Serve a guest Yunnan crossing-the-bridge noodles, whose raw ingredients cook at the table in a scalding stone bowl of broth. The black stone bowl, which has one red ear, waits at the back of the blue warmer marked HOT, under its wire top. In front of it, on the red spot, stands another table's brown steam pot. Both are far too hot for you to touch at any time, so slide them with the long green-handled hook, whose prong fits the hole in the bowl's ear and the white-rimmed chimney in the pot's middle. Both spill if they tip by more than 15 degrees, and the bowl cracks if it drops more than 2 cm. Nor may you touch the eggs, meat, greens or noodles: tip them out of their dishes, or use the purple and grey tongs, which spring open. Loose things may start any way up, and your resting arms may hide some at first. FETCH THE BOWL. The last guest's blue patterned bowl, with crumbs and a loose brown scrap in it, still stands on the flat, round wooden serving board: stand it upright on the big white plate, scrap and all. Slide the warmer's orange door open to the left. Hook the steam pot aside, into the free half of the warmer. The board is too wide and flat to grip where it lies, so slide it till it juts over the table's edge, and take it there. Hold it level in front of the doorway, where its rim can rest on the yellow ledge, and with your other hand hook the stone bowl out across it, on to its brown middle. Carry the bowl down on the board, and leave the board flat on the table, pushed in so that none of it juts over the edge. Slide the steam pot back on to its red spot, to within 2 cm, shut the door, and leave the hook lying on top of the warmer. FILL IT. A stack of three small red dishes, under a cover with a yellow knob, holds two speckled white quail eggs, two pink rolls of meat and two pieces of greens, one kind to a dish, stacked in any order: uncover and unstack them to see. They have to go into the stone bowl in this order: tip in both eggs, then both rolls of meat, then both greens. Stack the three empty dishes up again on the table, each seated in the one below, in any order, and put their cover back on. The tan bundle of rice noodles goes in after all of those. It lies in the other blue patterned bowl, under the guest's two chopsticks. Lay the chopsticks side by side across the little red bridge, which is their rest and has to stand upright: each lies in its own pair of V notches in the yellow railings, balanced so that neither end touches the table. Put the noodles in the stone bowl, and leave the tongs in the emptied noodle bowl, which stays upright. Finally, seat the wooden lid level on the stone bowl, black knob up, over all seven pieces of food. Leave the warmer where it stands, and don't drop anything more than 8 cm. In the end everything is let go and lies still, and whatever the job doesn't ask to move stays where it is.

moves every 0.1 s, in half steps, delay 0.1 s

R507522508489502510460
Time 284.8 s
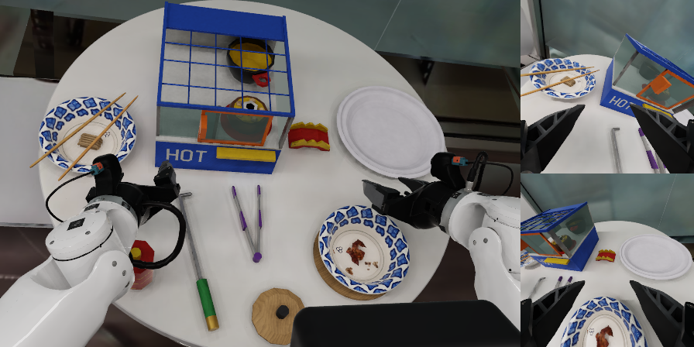C556 R588678368467558575594518527070e626656249 L486685367508548588589457515070e441653241

R513542519480502522460
R520548520475504526472e523490539
R523548515475504526492e533482537
R529546511477504523500
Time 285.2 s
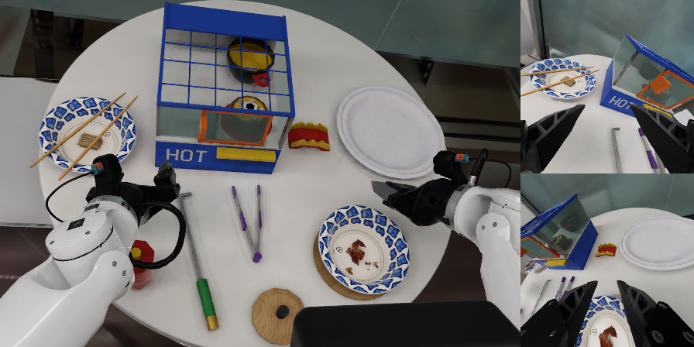C556 R591685371459562567590537522029e628656255 L486685367508548588589457515070e441653241

R529546504475502524500
R540544492473502525500e537470525
R551544483472504523500e547458517
R555538465473504519500
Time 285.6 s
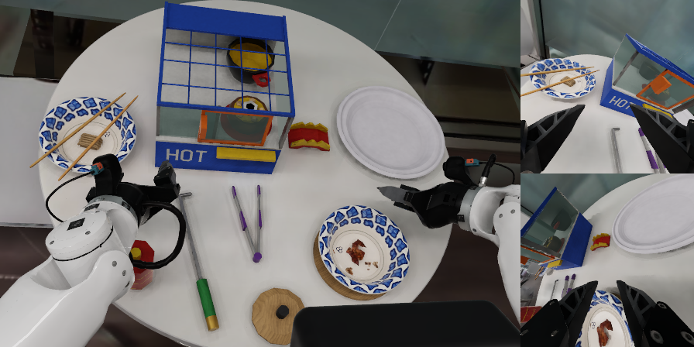C556 R597694371447564556582556512029e633652260 L486685367508548588589457515070e441653241

R550528450475504520500
R535516462483502513500
R529508457483502511500e536454487
R523502440480502516500e541444479
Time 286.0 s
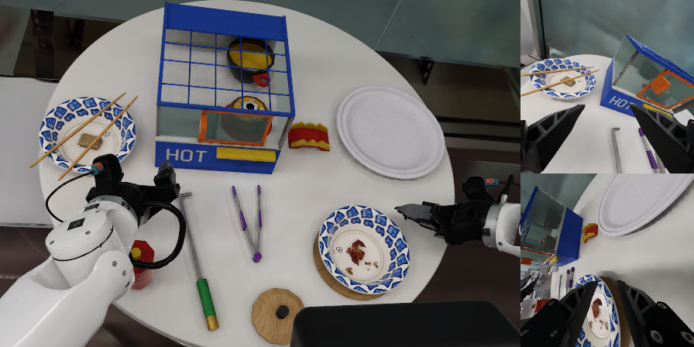C556 R605698363440565547574567501029e641644259 L486685367508548588589457515070e441653241

R522508445483502511500
R518502444481504511500
R512494440480504516500e532442482
R511498449483502511500e528446490
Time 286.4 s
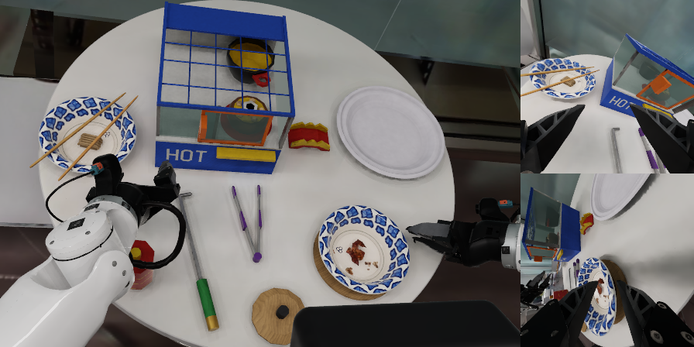C556 R609698351434564540566575489029e647635255 L486685367508548588589457515070e441653241

R506496459486502507500
R504494464489502506500
R502496470492500507500e516462496
R501496474493500505500e518456504
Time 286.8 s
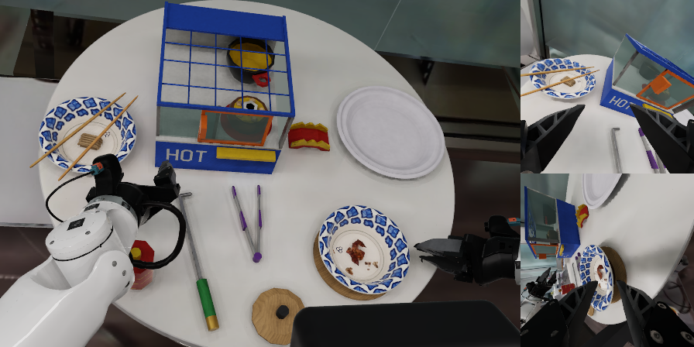C556 R610697343430563535560578481029e650627252 L486685367508548588589457515070e441653241

R505500479492500503500
R500498483
R502498487497500503500e512468509
R500498487497502503500e516460513
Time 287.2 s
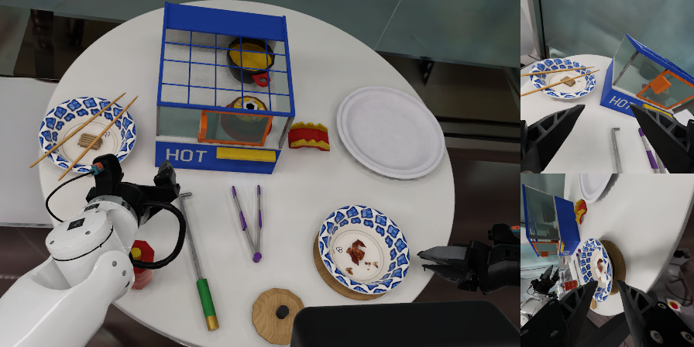C556 R610696339429562533558578478029e652622252 L486685367508548588589457515070e441653241

R502500487494500500500
R499498485
R499498492499500503500
R501500496e507476514
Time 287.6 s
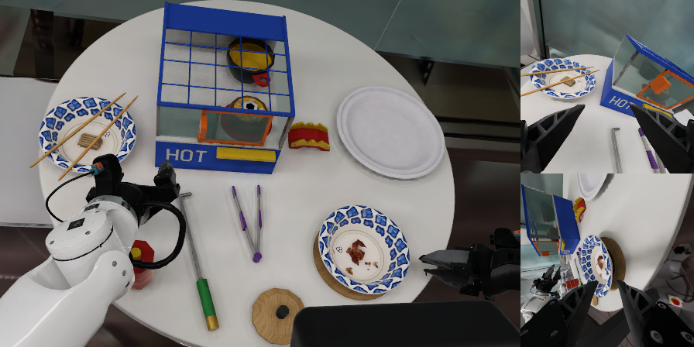C556 R610696336428562532557579476029e654616253 L486685367508548588589457515070e441653241

Re508474516
hold
hold
hold
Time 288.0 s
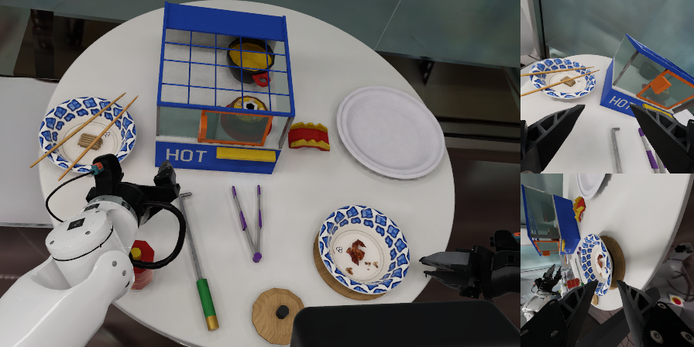C556 R610696336428561532556579475029e655613255 L486685367508548588589457515070e441653241

hold
R489508504
R477518508
R475522507e506474547
R479518506e508468550
R485518499
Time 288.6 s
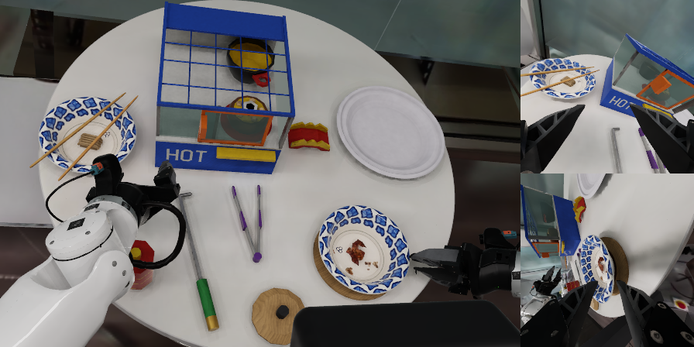C556 R607699338428561533556579476029e656611260 L486685367508548588589457515070e441653241

R491512499
R492508503
R492508503
R492508501e501486525
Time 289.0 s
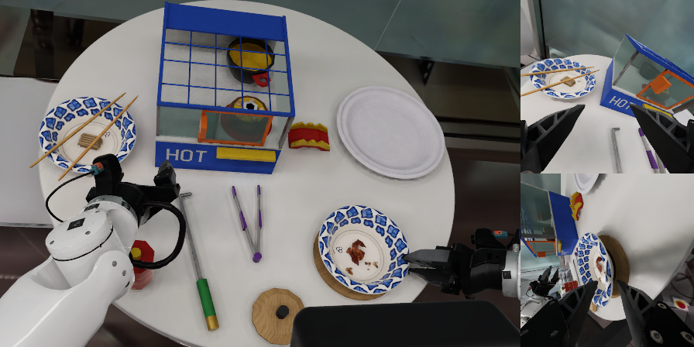C556 R605701339428561532556579475029e656609265 L486685367508548588589457515070e441653241

R491508503e499490522
R492510501
R494508500
R496506499
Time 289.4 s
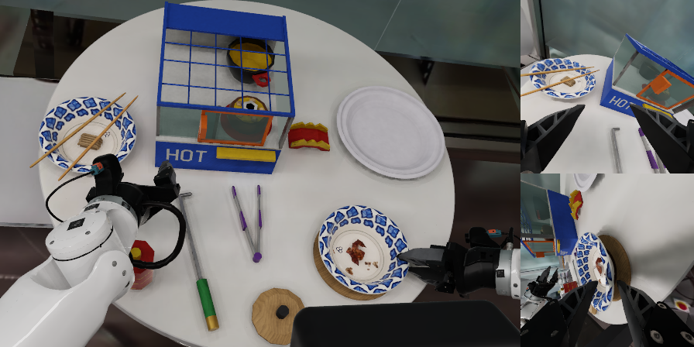C556 R603703340428561532556579476029e656608268 L486685367508548588589457515070e441653241

hold
hold
R501502496
R501502496
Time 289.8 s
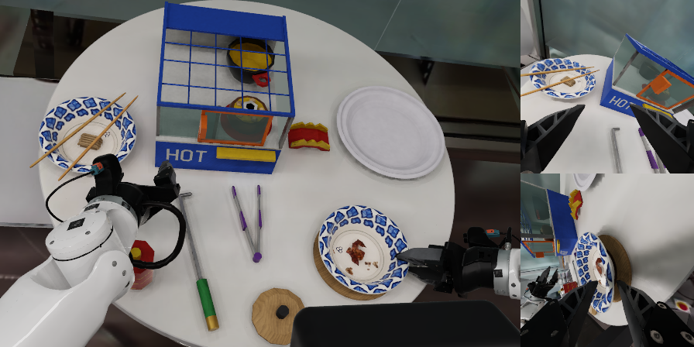C556 R602703340428561532556579475029e656610268 L486685367508548588589457515070e441653241

hold
R499498503
hold
hold
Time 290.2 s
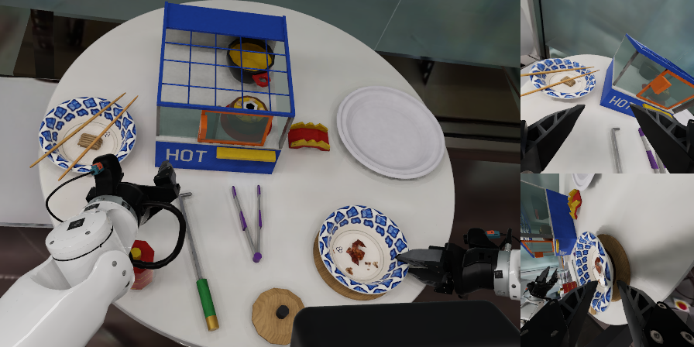C556 R603703340428561532556579475029e656609268 L486685367508548588589457515070e441653241

hold
hold
R499500498500500500471
R499500498500500500471
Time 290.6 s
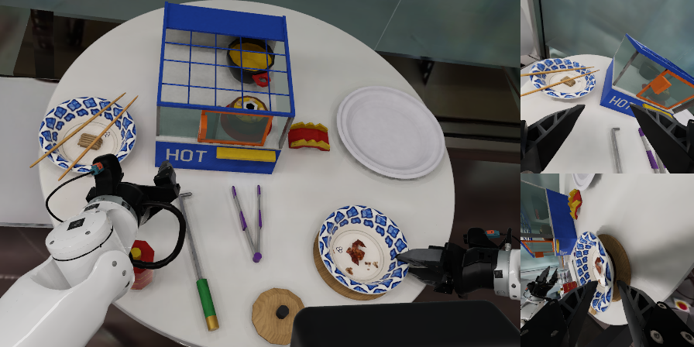C556 R603703339428561532556579475021e656609268 L486685367508548588589457515070e441653241

R498498501500500500486
hold
hold
hold
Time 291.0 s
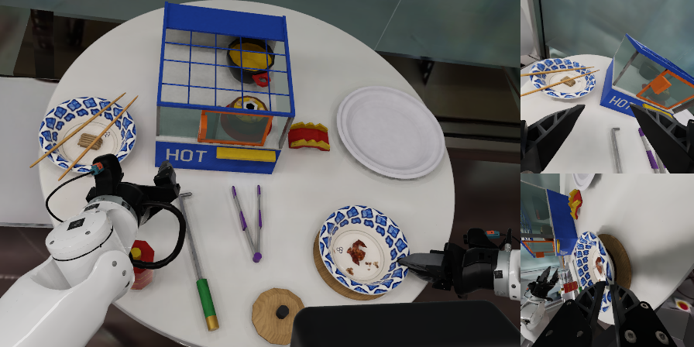C556 R602703339428561532556579475003e656609267 L486685367508548588589457515070e442654242

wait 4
R500476500 L524486508498504511460
R500452500 L550474516494506524460
R497454503 L550470516497506516467
R506468534503508503497 L550470516498506513486
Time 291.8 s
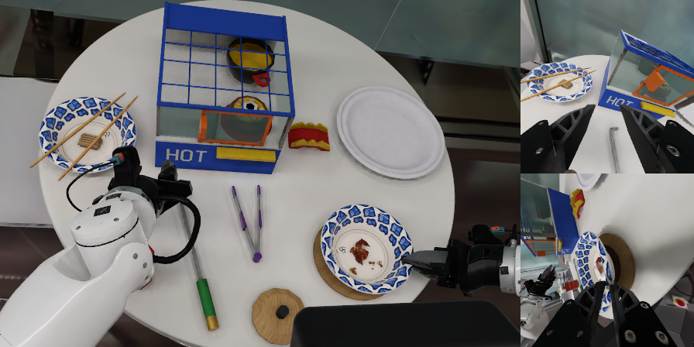C556 R603698339428562531557578475003e656607265 L491683368504551586593467515033e444656248

R513478559501514502497 L554470519497506520500
R513482559500512500497 L558468519497508516500
R514488557500516500497 L553472517497508516500
R515492565500522500497 L556472518496506518500
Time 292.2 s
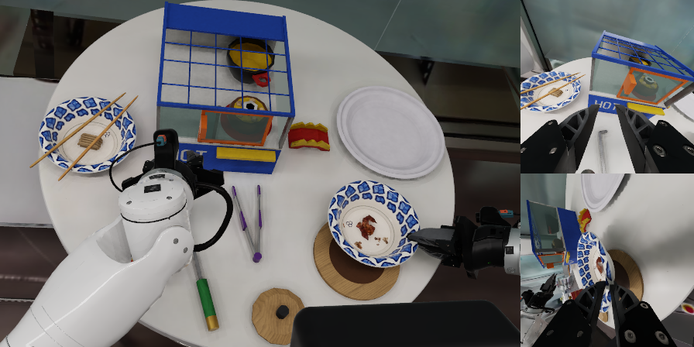C556 R605694349431562538554579470003e656605269 L501677371501554584597480511024e451659258

R514494561502520499497 L556470518497506516500
R514494561500518500497 L551472517498506518500
R516494567500518500498 L549474516495506521500
R517496564499516498497 L550474516494508519500
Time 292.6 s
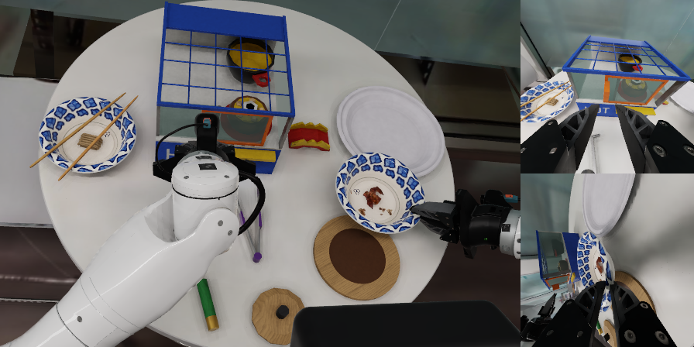C556 R608692363438561549548579462003e655599279 L511672375497556583599494508024e460661269

R515496565500514500498 L529484511499504509500
R515492569503514501498 L510496503
R515494569502514499498e482498543
R515496569500516500498 Le490494508
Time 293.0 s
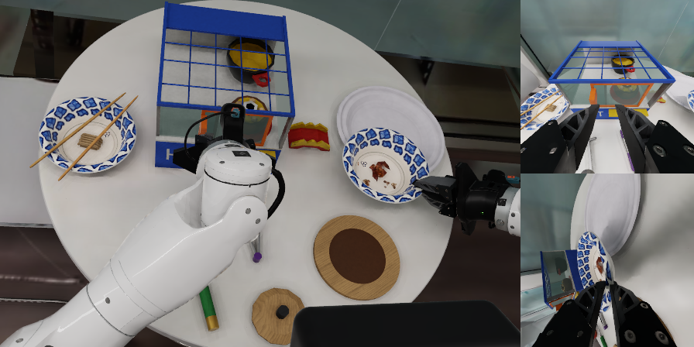C556 R611692377444562555544579457003e650595292 L516669376495557582600500506024e466661275

R516494573500518500498 Le488492509
R515494569502518499498
R515496569503520501498
R515500569501522502498
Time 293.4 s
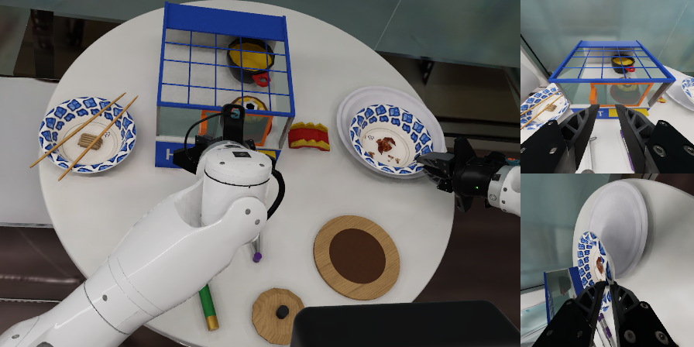C556 R615691391452562562538579451003e647596299 L516669376495557582600500506024e465660276

R513498564502520499498
R517496558507516491498
R510496533508508493498
R500496511
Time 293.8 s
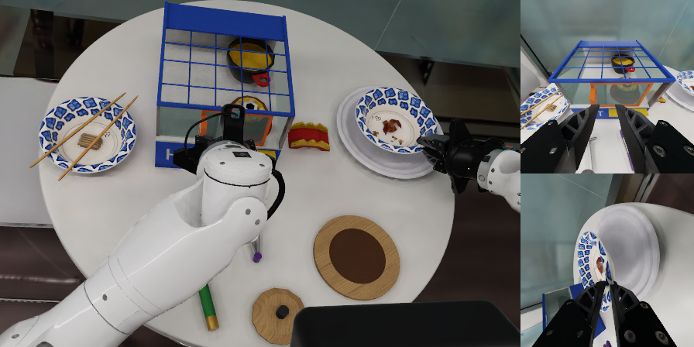C556 R618692402463562569535578448003e646601301 L516669376495557582600500506024e465660276

hold
hold
R499496503
R499496503
hold
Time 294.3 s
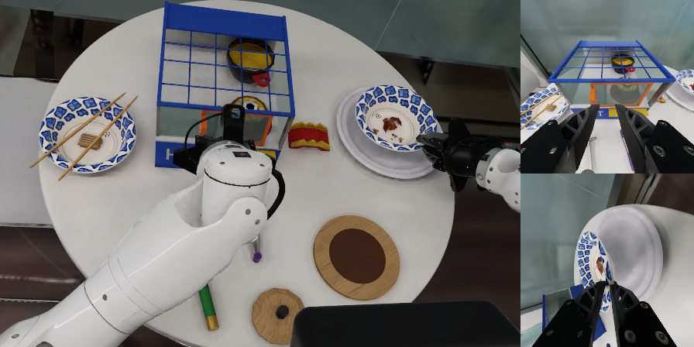C556 R618692403463562569535578449003e646601300 L516669376495557582600500506024e464660276

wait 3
R504484475498500501498
R507470450497500503498
R512464440498500505498
R510464439499500504498
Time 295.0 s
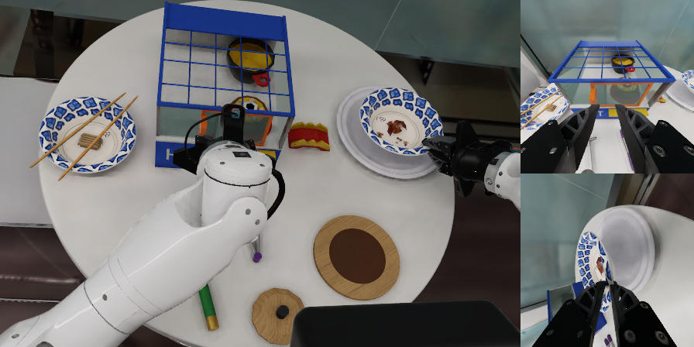C556 R619688397462562569534578448003e650600293 L516669376495557582600500506024e464660276

R510462439500500506498
R510462439498500507498e525514406
R505476466
R501488491
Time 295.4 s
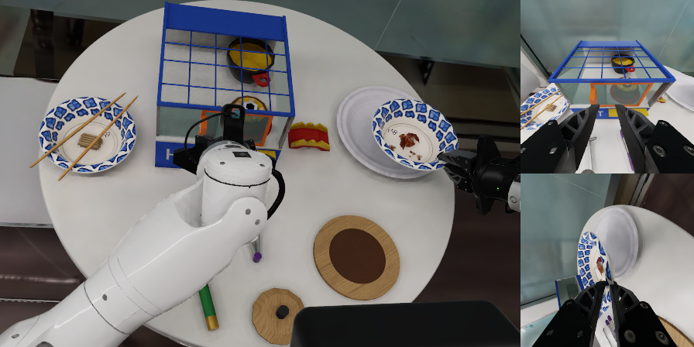C556 R621682385460562568531579447003e655600278 L516669376495557582600500506024e464660276

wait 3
Re501500497
Re501500497
Re499500498
Re500500500
Re500500500
Re500500500
Re500500500
Re500500500
Re500500500
Re500500500
Re500500500
Re500500500
Re500500500
Re500500500
Re500500500
Re500500500
Re500500500
Re500500500
Re500500500
Re500500500
Re500500500
Re500500500
Re500500500
Re500500500
Re500500500
Re500500500
Re500500500
Re500500500
Re500500500
Re499500498
R500502500e499500498
Re499500498
Re499500498
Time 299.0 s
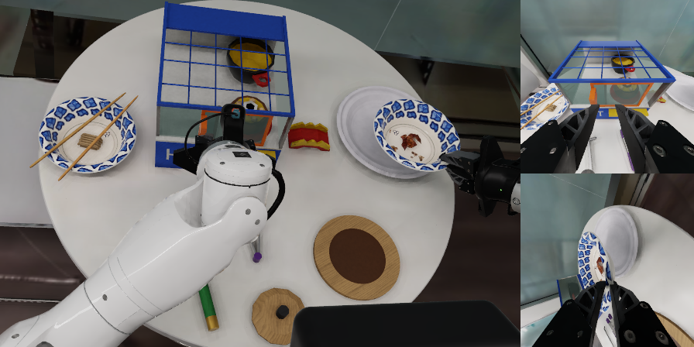C556 R621681384460561568531579447003e656601276 L516669376495557582600500506024e464660276

Re499500498
Re499500498
Re499500498
Re499500498
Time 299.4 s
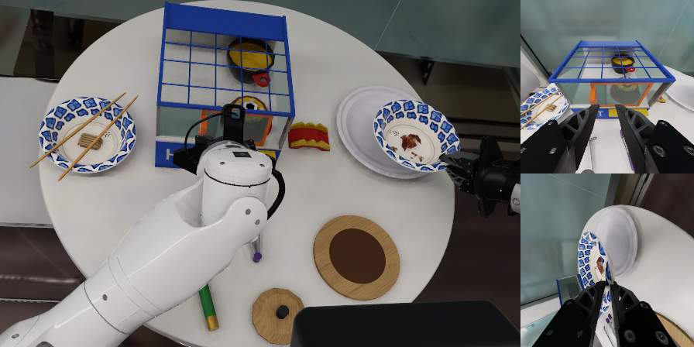C556 R621681384460561568531579447003e656601276 L516669376495557582600500506024e464660276

hold
hold
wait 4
R503498501500502500498e501500497
R507498502e501500496
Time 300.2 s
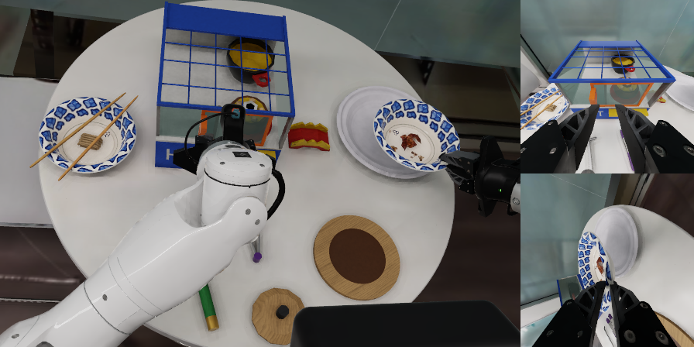C556 R621681384460561568531579447003e656601276 L516669376495557582600500506024e464660276

R513500500499504498498e502502493
R523500500e501502491
R527500499502506499498e502504489
R534500500501508497498e502504487
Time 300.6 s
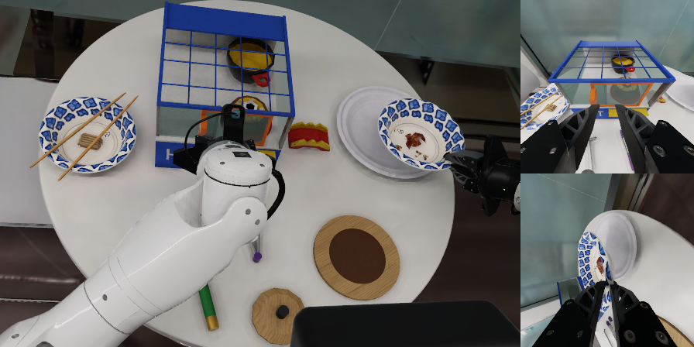C556 R624681385462561569531579447003e656601275 L516669376495557582600500506024e464660276

R538502499499508498498e502506487
R540502500499508498498e502510487
R540506498500508500498e502512487
R538508499500508500498e502516487
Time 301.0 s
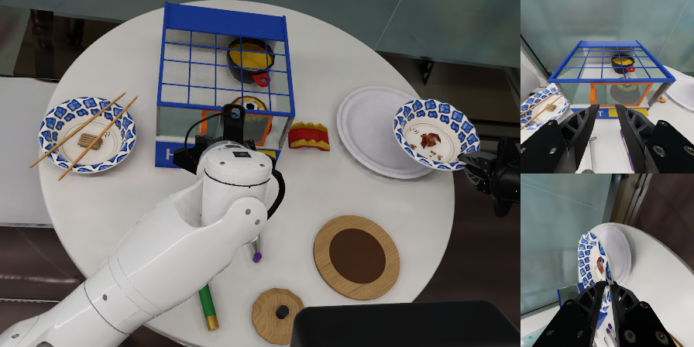C556 R631681385466561571529579446003e656602273 L516669376495557582600500506024e464660276

R535510498498508501498e500518487
R529514498499508503498e500520489
R523516500499508503498e500522494
R518518502499506503498e499524496
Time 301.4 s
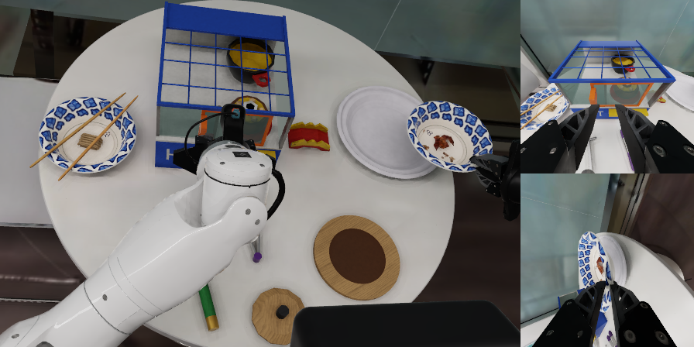C556 R638682386470561573525579444003e656605271 L516669376495557582600500506024e464660276

R510518505499506504498e496524501
R502522506498504505498e495526504
R495522508498502505498e495528508
R486520514e494528513
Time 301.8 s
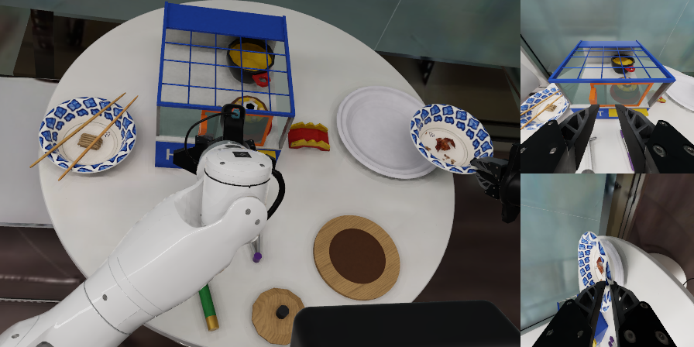C556 R639686387471561574521579443003e655610271 L516669376495557582600500506024e464660276

R479520518498498505498e492526518
R473518520498496505498e491524522
R470514524e492520524
R466512523499496503498e490518525
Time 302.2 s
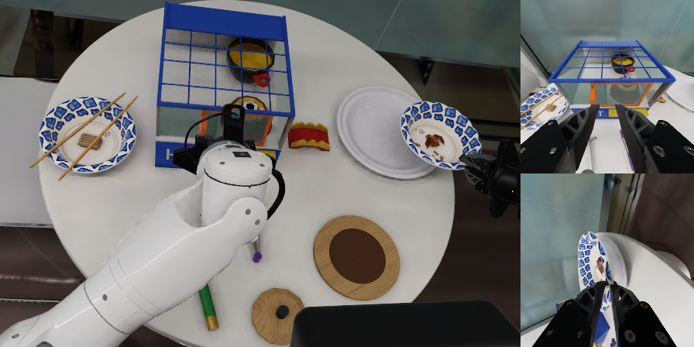C556 R635689391469561573520579443003e654615275 L516669376495557582600500506024e464660276

R463508526499492503498e489516528
R463506526500492500498e489512529
R465502528500492500498e489508529
R465500526499492498498e489506529
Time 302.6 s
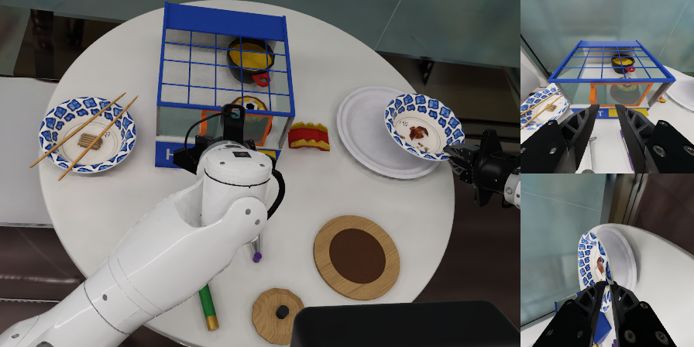C556 R629690397465561571522579444003e652618281 L516669376495557582600500506024e464660276

R469496526501494497498e491502527
R470496524501494497498e492500524
R476494522501494497498e491500522
R479494518501494497498e492498520
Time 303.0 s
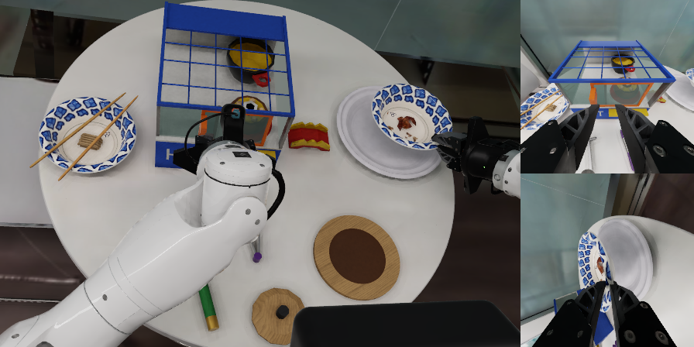C556 R623688402463561571526580445003e650618286 L516669376495557582600500506024e464660276

R483496513e494498517
R486498509499496498498e496498512
R491498505e496500508
R494500502e497502503
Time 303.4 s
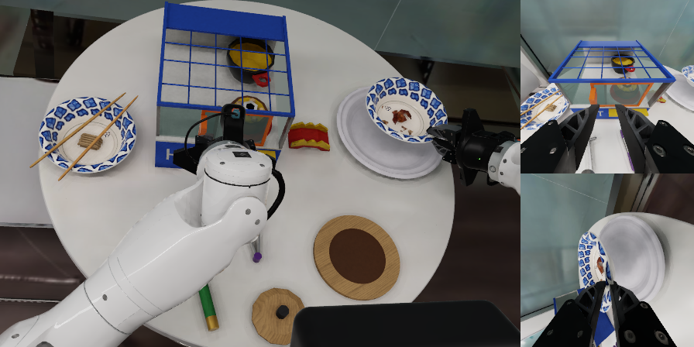C556 R621687405462561570529579446003e649617289 L516669376495557582600500506024e464660276

R496502499
R494502500
R496502499
R496502499
R496502499
R496502499
R496502499
R496502499
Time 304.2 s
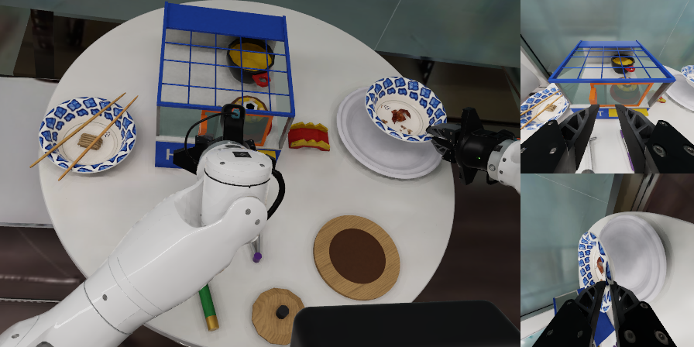C556 R621687405462561570529579446003e649618289 L516669376495557582600500506024e464660276

hold
R499526509
R498548518
R497548516
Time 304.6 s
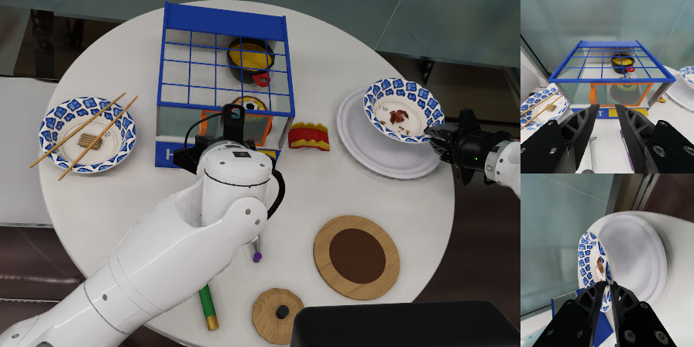C556 R620691406462561569530579446003e648620290 L516669376495557582600500506024e464660276

R500536511
R500530506
R499528503
R499524503
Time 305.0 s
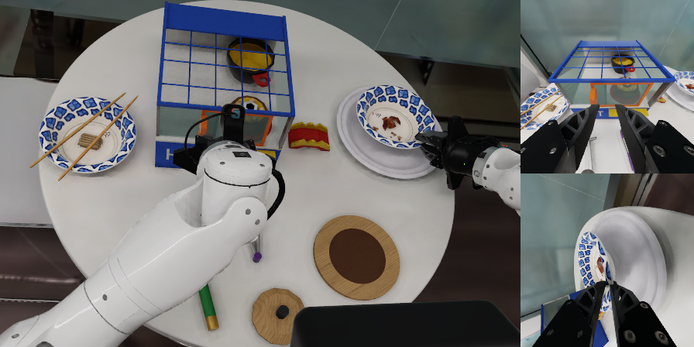C556 R620698408462561570529579446003e644625294 L516669376495557582600500506024e464660276

R501520502
R500510500
R500508500
R498510501
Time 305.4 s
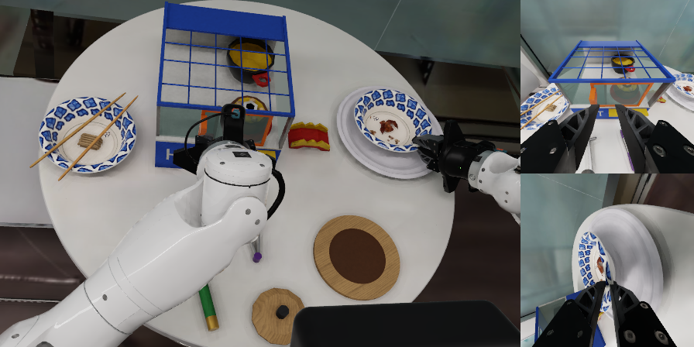C556 R620701408462561570529579446003e642627295 L516669376495557582600500506024e464660276

R497514499
R497514499
R499512498
R499508498
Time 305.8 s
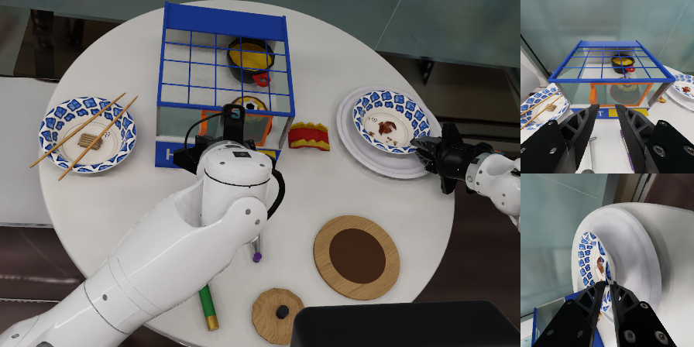C556 R620703409462561570529579447003e641628296 L516669376495557582600500506024e464660276

R499506498
R499506498
R499506498
R499506496
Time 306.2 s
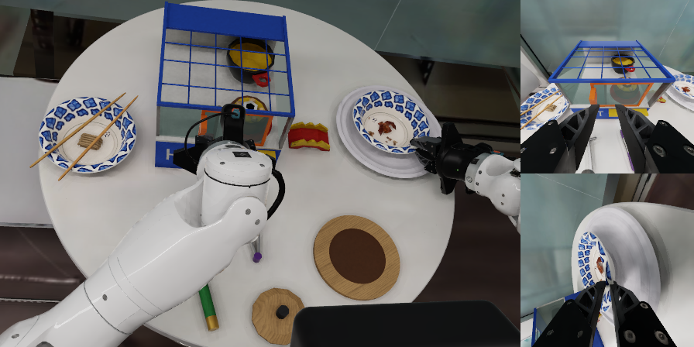C556 R620703409462561570529580447003e641628296 L516669376495557582600500506024e464660276

R499506496
R499506496
R499504496
R499504496
R501506496
R501506497
R501504497
R501504497
R501504496
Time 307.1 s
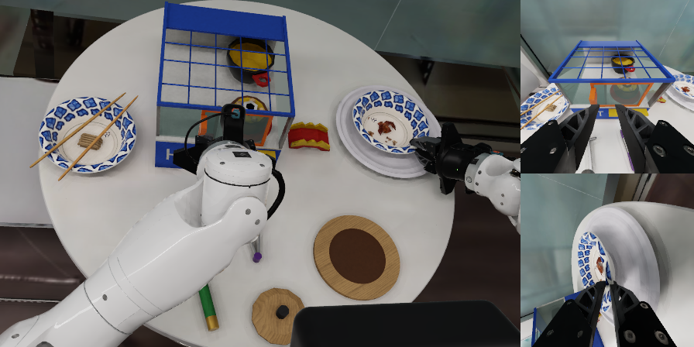C556 R620704409462561570529580447003e641628296 L516669376495557582600500506024e464660276

R501504496
R501504497
R501504497
R501504497
R501504497
R501504497
R501504497
R501504497
R499504498
R499504498
R499504498
R499504498499500498520
R499504498499500498520
R496496501501500502513
R497492503
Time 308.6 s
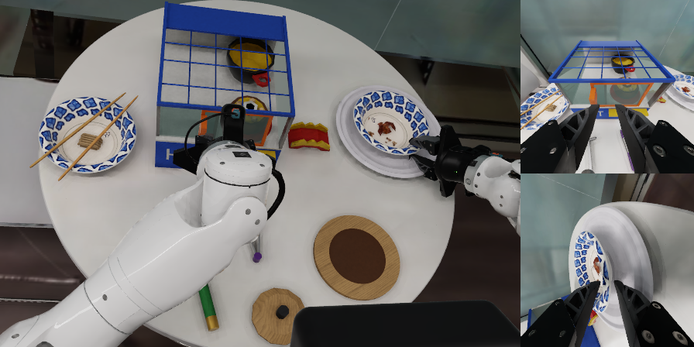C556 R620705408463562569530578446021e641628296 L516669376495557582600500506024e464660276

R498492505
R498492505
R498492505
R498490505
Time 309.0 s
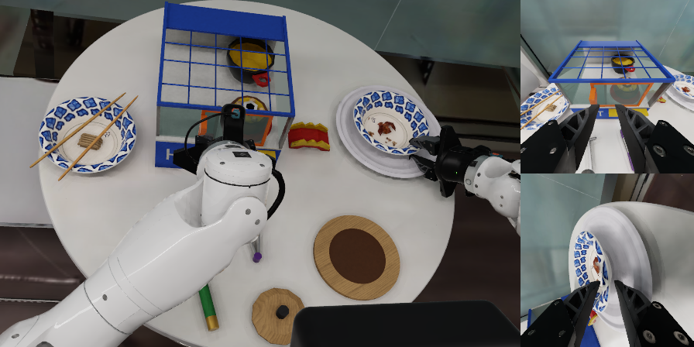C556 R620705408463562569530578446021e641628296 L516669376495557582600500506024e464660276

R498490505
R498490505
R498490505
R498490505
R498492505
R499494503
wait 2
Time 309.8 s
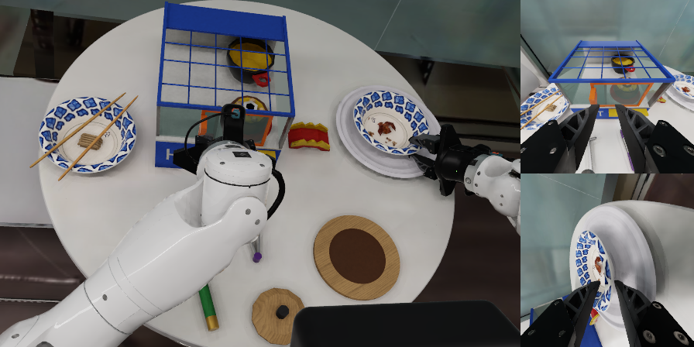C556 R620705408462562569530579446021e641628296 L516669376495557582600500506024e464660276

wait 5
R509486484 L471500498
R516474469 L441500496498502501500
R524468461 L454508513
R518468462 L485516529
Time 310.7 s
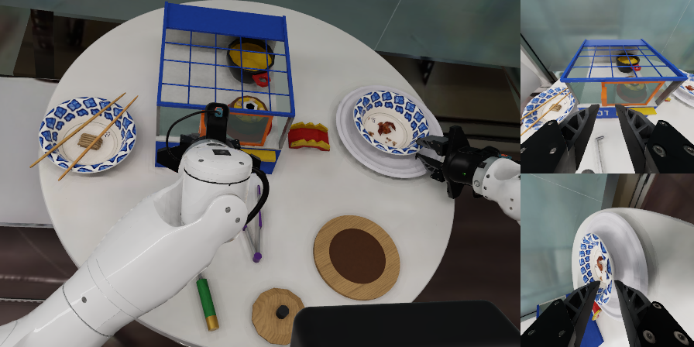C556 R622701404462561570529579446021e645624293 L509670376496558582600500505024e460659274

R511476471498486490500 L497522533
R503486478495472481500 L497524533e492486524
R494490483494470479500 L494514519e485486518
R494490483494472479500 L489506506
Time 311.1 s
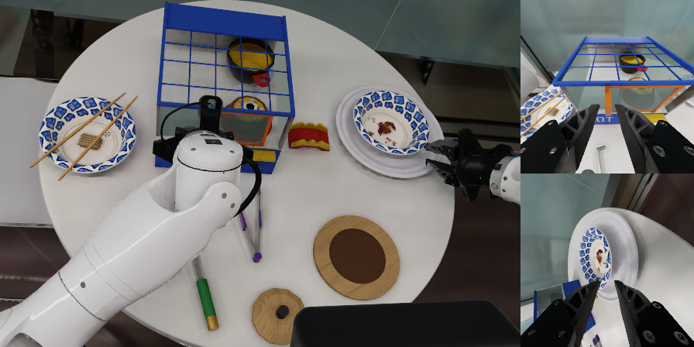C556 R624696398459566563543575449021e648619289 L508674382496558582600500505024e457657276

R482492479494472477500 L466500500
R473494478496472476500 L439498497
R480496486497482486500 L450498497
R476498486496484484500 L452498498
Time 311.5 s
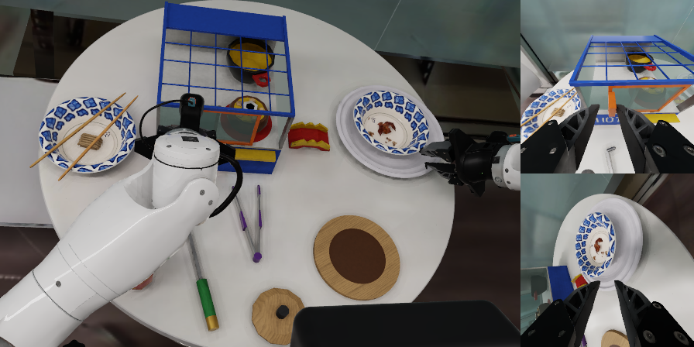C556 R620695394459575553563565457021e649617290 L501674382496558582600500505024e451654275

R466500478496478476500 L439498497e448474481
R469496486497484486500 L449500500e459476487
R467498485496484484500 L451500499
R457502475495478474500 L442498498
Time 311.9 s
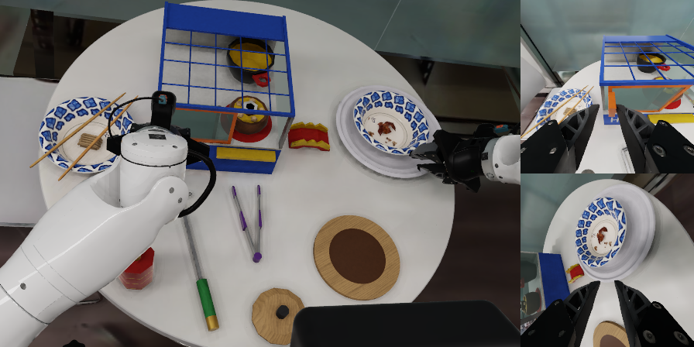C556 R615695391463581546575555463021e649615291 L491674382496558582600500505024e443651271

R460498483497482486500 L450498497
R457502482497482486500 L483498500
R450508474496478476500
R429504469495472474500
